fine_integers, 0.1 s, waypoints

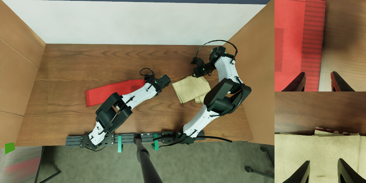R 418 -422 94, 12 5 -99, 32 -95 -1, 32. L 321 -90 61, 35 0 -94, 13 -99 5, 30. Camera 65 30 785, 32 -4 -95, -3 -100 4
41850,-42218,9418,-30598,-5091,-1999,3163,32082,-9044,6065,30580,2139,5471,2960

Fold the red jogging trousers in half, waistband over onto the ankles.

41928,-42298,9470,-30627,-5186,-2015,3258,31290,-8682,3245,30941,1670,5263,2856
